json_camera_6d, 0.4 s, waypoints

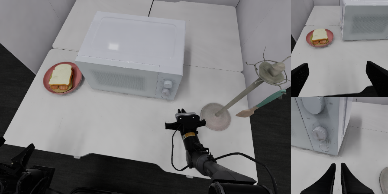R 158 68 706, -6 -61 79, 100 -8 1, 10. L -410 150 500, 20 -57 80, 98 18 -11, 100. Camera 783, 0 -43 -90
{"right": {"position": [0.158, 0.068, 0.706], "rotation": [-0.059, -0.791, -0.609, 0.997, -0.082, 0.010], "gripper": 0.010}, "left": {"position": [-0.410, 0.150, 0.500], "rotation": [0.076, -0.801, -0.594, 0.977, 0.178, -0.115], "gripper": 0.100}}

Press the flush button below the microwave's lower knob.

{"right": {"position": [0.126, 0.050, 0.745], "rotation": [-0.099, -0.768, -0.633, 0.981, -0.183, 0.069], "gripper": 0.000}, "left": {"position": [-0.410, 0.150, 0.500], "rotation": [0.076, -0.801, -0.594, 0.977, 0.178, -0.116], "gripper": 0.100}}
